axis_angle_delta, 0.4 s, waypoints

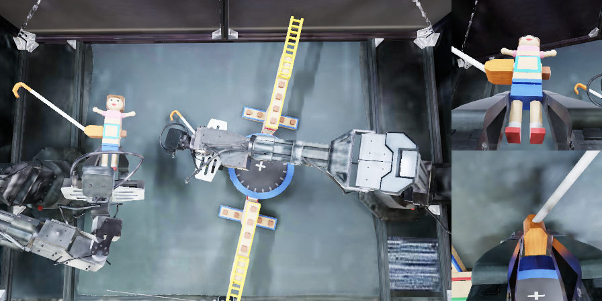R 76 20 50, -4 -8 -100, 96 -27 -1, 21. L 71 244 222, 89 10 -44, 0 -97 -24, 30. Camera 0 -7 853, 11 1 -99, 0 -100 -1

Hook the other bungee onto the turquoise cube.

right position: -4.8 -5.8 13.3; rotation: 0.11 0.00 0.99 26.1; gripper: 0.0
left position: 0.0 0.0 0.0; gripper: 0.0
